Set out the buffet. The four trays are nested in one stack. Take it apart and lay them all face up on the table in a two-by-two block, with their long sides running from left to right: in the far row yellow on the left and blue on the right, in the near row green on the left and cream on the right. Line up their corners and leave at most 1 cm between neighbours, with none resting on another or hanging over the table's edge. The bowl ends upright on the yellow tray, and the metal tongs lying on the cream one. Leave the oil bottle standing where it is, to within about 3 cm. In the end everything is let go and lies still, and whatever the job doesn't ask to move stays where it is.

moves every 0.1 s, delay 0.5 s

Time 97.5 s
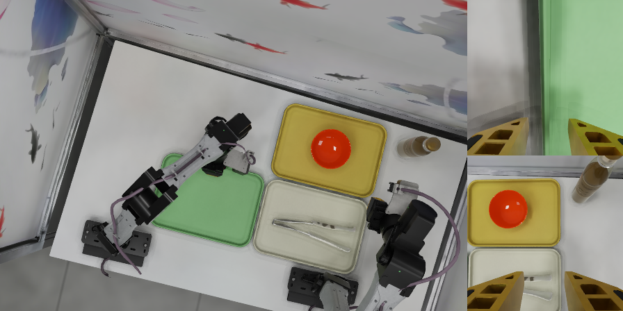C587 R584806236507588547597505477031 L479879260492595471477470408031

L539483519500451494500
L540489518499449495500
L540492516498448495500
L540491516498447495500
L539489518499446495500
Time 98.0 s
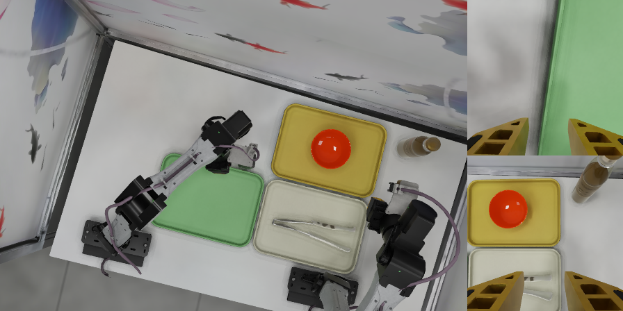C587 R584806236507588547597505477031 L486868263506597476494476403031

L538488519499445495500
L536490522501446496500
L534492524502447497500
L531496525503451498500
L529499526504455498500
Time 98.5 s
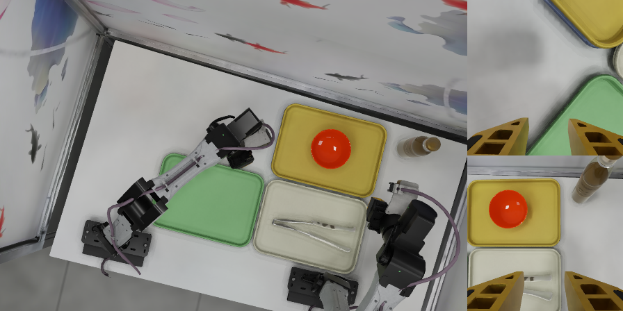C587 R584806236507588547597505477031 L501865268526596486547475415031

L523507525504465499500
L519512525505473499500
L512510522505482499500
L508506519505488499500
L506497516505492499500
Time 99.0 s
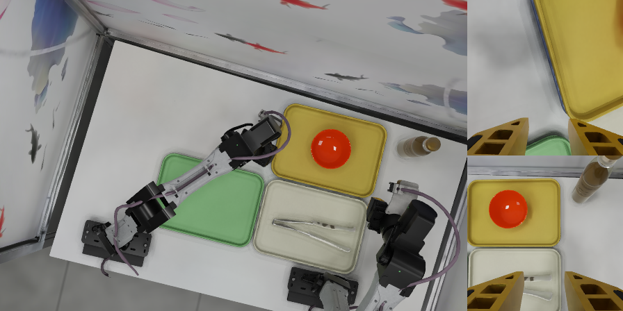C587 R584806236507588547597505477031 L516864272534594503584471454031

L505492514506494499500
L505491513506495499500
L504491512506496499500
L505491512505496499500
L504491512505496499500
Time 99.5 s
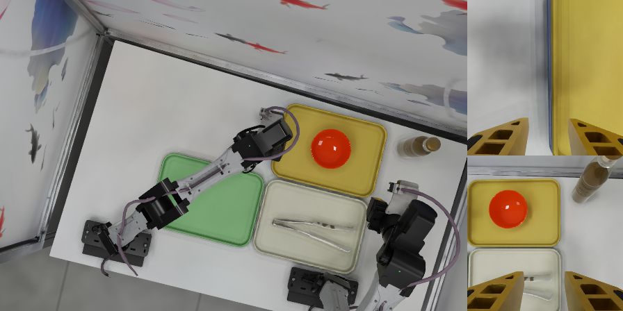C587 R584806236507588547597505477031 L521872275532594510593472475031

L504491512505496499500
L503492511505496499500
L503492511505496499500
L503492511505497499500
L503492511505497499500
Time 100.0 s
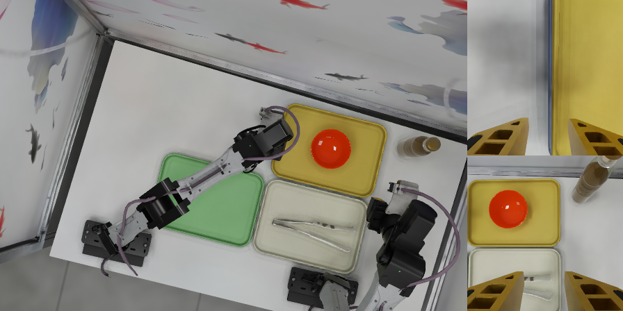C587 R584806236507588547597505477031 L521872276532594511593472477031

L503492511505497499500
L503492511505497499500
L503492511505497499500
L503492510505497499500
L503494508503497499500
L501497505
L501498503
L500500502
L500500502
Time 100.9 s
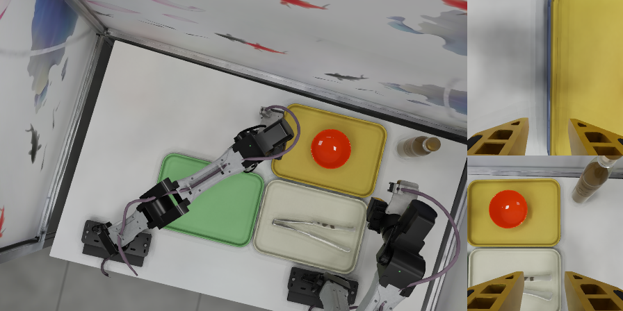C587 R584806236507588547597505477031 L522871277532594514593472477031

L500500502
L500500502
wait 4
L499501501
L499501500
hold
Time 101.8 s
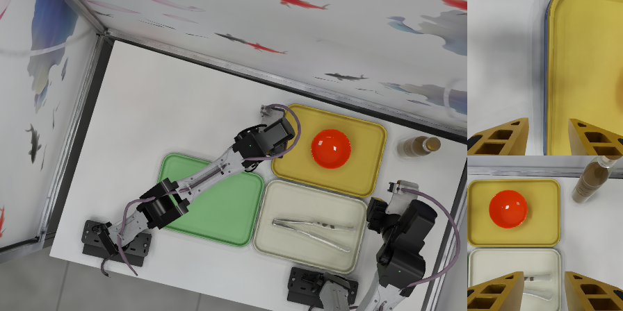C587 R584806236507588547597505477031 L522869278533593516593471478031

hold
L501507501500500500494
L504513502501500500494
L506520504
L506524503
L505520502
L505512501500500499500
L506502501
L504498500
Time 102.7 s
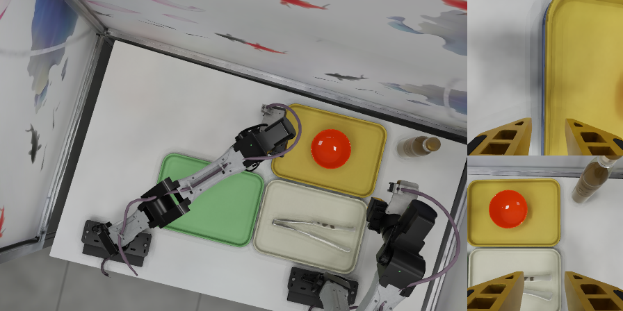C587 R584806236507588547597505477031 L524871280533593517593471478026

L502499499
L502499499
L502499499
L502499499
L502499499
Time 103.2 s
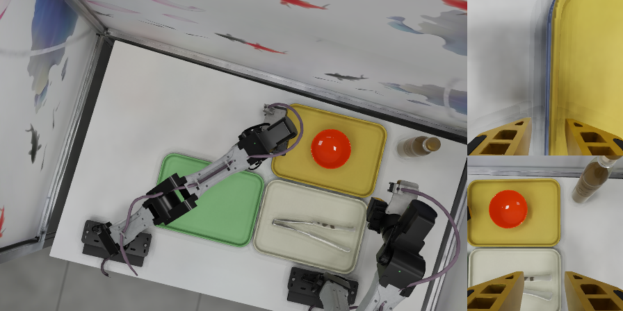C587 R584806236507588547597505477031 L525878281532593517593471479026

L501499499
hold
L501499499
hold
L501499498
L501499498
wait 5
